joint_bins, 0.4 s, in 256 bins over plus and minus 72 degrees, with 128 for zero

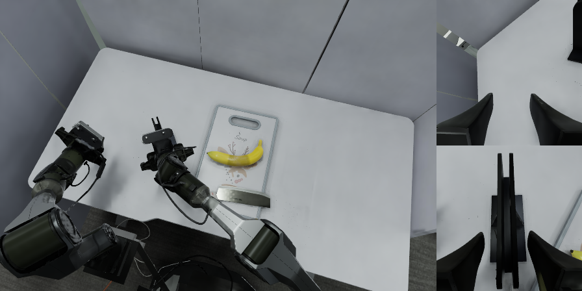R joints 68 143 -126 -24 48 42, 298 236 100, 47 36 -80, 60 -80 -1, 54. L joints 48 76 -22 75 -30 -10, 276 449 137, 78 18 -60, -22 -82 -53, 48. Camera 23 -11 945, 37 11 -92, 29 -96 0

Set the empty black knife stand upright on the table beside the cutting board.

130 101 158 130 129 125 139 128 128 128 128 128 128 127
